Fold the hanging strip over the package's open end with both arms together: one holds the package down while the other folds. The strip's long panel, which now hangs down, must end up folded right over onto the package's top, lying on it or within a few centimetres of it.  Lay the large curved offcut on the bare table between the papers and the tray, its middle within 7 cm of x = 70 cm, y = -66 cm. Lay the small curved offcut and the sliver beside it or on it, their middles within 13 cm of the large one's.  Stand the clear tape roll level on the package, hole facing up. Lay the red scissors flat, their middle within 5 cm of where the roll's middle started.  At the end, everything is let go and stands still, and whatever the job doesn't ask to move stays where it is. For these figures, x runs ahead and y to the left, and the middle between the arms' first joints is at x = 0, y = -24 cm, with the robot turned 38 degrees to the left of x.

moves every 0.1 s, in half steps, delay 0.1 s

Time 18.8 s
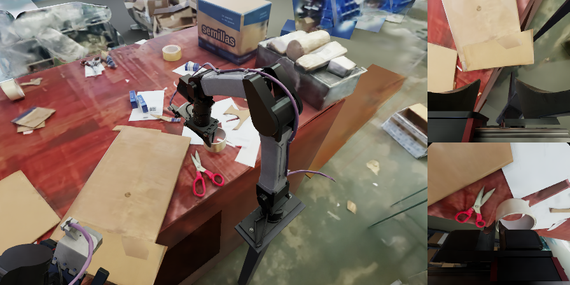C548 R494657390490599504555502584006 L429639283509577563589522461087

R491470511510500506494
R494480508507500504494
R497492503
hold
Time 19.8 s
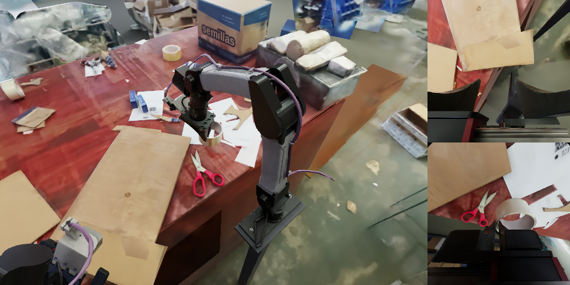C548 R488649391485598510554500584006 L429639283509577563589522461087

R423506474495506496494
R423510474495506496494
R421512475497506495494
R420514474497506495494
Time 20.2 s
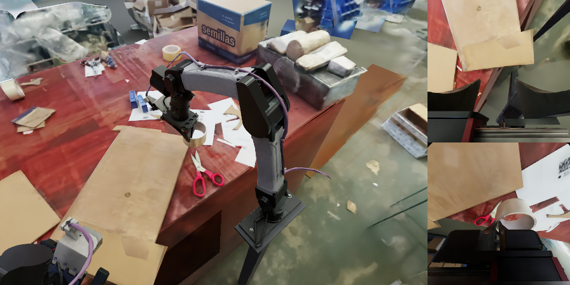C548 R476646388484598510553500585006 L429639283509577563589522461087

R420518474497506495494
R420522474497506495494
R420524474497506495494
R420524474500504494494
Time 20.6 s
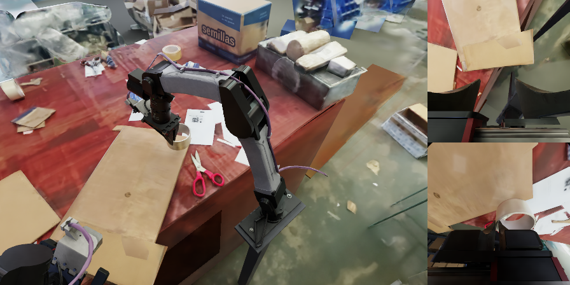C548 R461646383484598509554501584006 L429639283509577563589522461087

R420526474500504494494
R420526474500504494494
R423530477500504494494
R432532479500504494494
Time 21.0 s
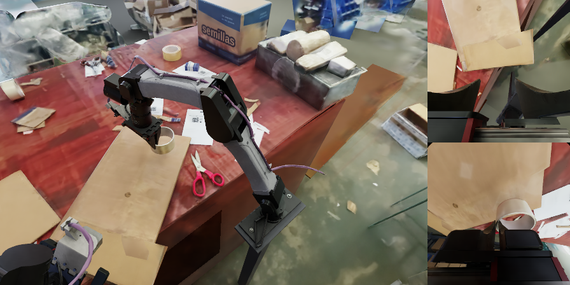C548 R449646380484598509554501584006 L429639283509577563589522461087

R449534483500504494494
R469544490498504493494
R484552494498504493494
R493556496499502492494
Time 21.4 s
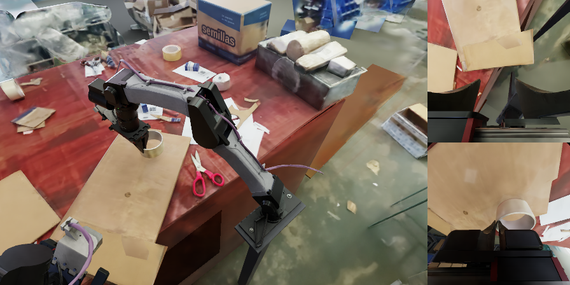C548 R439648377484598509555501584006 L429639283509577563589522461087

R494558495499500492494
R502560491498500490494
R508562488498500487494
R510562488496500486494
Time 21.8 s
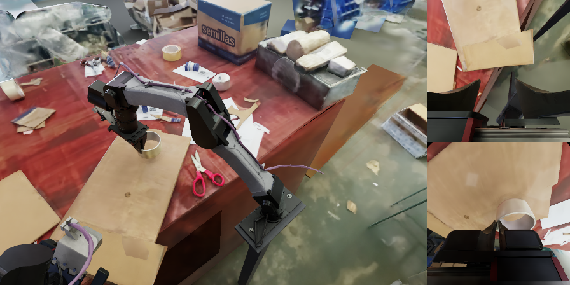C548 R436649378481598510555502583006 L429639283509577563589522461087

R509558489498500487494
R509560489498500487494
R512560489498498487494
R512552489498498487494
